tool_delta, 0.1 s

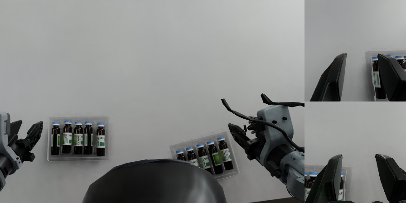R 180 668 74, -38 71 60, 92 24 30, 40. L -243 661 71, 18 71 68, 98 -18 -7, 39. Camera 723, 0 98 18, 100 0 0

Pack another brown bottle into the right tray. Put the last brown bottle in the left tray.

R510510504499500499501 L499489500501498499501
